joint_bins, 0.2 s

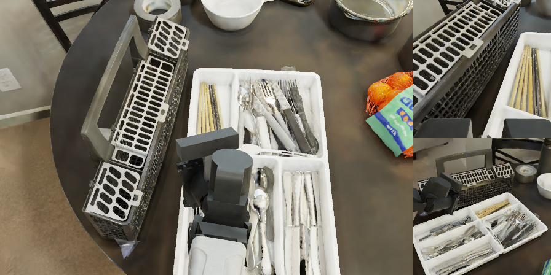R joints 0 102 52 16 -30 -8, 441 80 81, 72 50 -48, 49 -86 -16, 5. Camera 146 -12 759, 49 10 -87, 17 -99 -1

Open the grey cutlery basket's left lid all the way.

125 108 83 184 104 123 28
